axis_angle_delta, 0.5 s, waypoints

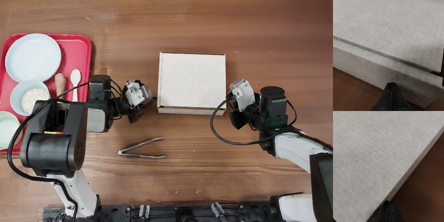R 330 -150 50, 62 44 -65, 57 -82 -1, 0. L 345 84 34, 31 -85 -43, -94 -35 2, 0. Camera 45 44 905, 29 0 -96, -2 -100 -1

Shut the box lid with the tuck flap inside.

right position: 0.1 -1.6 0.0; rotation: -0.45 -0.73 0.52 0.6
left position: 0.8 0.9 0.3; rotation: -0.29 -0.94 -0.16 1.8
